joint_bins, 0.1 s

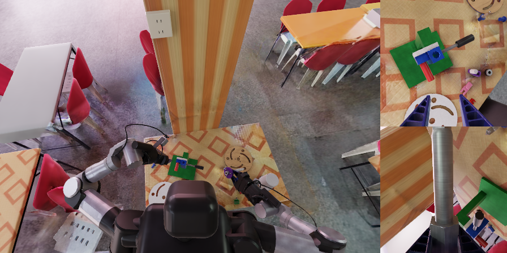R joints 45 -89 5 -134 -87 -17 1, 296 -265 253, 76 39 -52, -63 24 -74, 27. L joints -56 74 -29 -126 94 75 60, 344 107 372, 22 -48 -85, -60 -75 27, 35. Camera 37 -32 1314, 48 2 -88, 0 -100 -2

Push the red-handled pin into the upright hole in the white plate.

123 131 130 127 124 131 127 0 123 126 126 130 129 133 130 89
